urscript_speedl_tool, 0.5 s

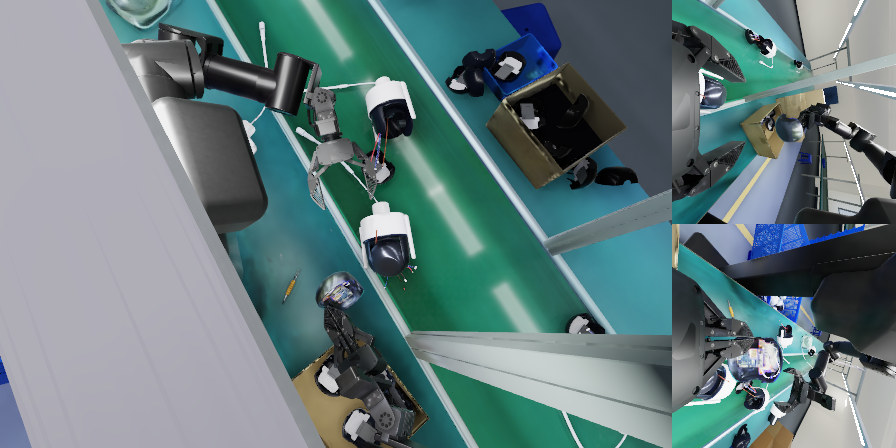R -10 879 19, -46 44 77, 76 -24 60, 3. L 30 868 250, 23 37 -90, -97 14 -19, 103. Camera 1206, 0 97 24, 100 0 0

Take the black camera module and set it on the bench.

speedl(in_tool([0.034, 0.035, 0.024, -0.16, 0.16, 0.08]), a=5) # right
rq_move(255) # right
speedl(in_tool([0.038, 0.021, 0.001, 0.03, 0.17, 0.02]), a=5) # left
rq_move(0) # left
